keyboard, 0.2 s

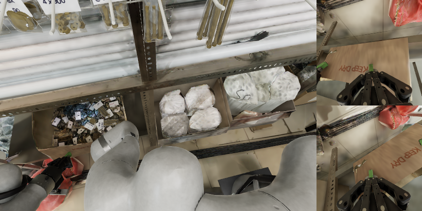R -231 886 204, -33 81 48, -93 -37 -3, 0. L -457 884 153, 10 65 75, -98 19 -2, 0. Camera 1002, 0 90 44, 100 0 0

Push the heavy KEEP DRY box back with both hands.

R> d1 s1 L> f1 s1 x1
